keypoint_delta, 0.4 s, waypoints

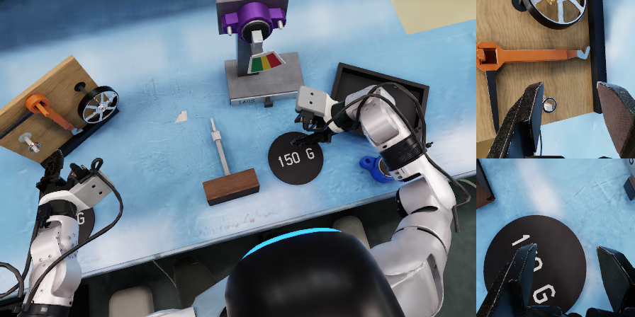R 128 670 256, -63 78 -1, 19 16 97, 50. L -318 591 164, -25 43 87, 26 89 -36, 42. Camera 720, 0 96 28, 100 0 0

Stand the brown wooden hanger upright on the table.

R507499504507504490509509498 L535490515511518487468527480
